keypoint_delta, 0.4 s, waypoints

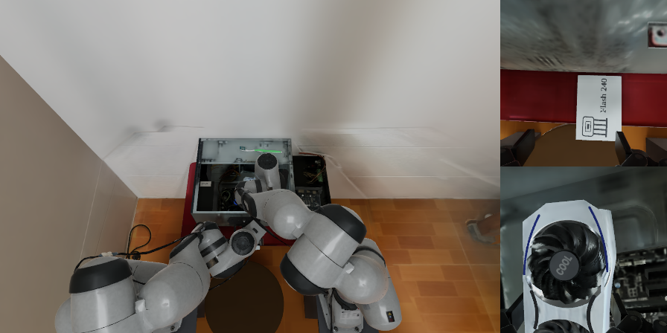R 64 1177 507, 1 99 10, -21 10 -97, 89. L -21 1155 266, 0 97 24, 100 0 0, 89. Camera 1222, 0 88 48, 100 0 0

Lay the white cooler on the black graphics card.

R498504503505499504504501496 L500500500504500500495500500
